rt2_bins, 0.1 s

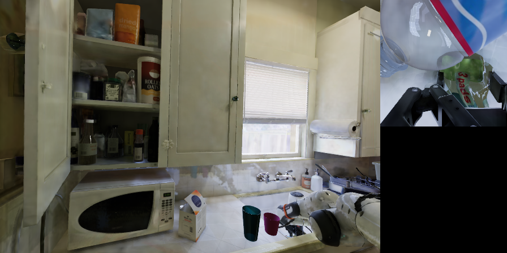R 516 -633 14, 7 -24 -97, 98 -15 11, 60. Camera 87 496 743, 84 -55 -1, -55 -84 3

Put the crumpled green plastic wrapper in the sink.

0 128 128 128 128 128 128 193
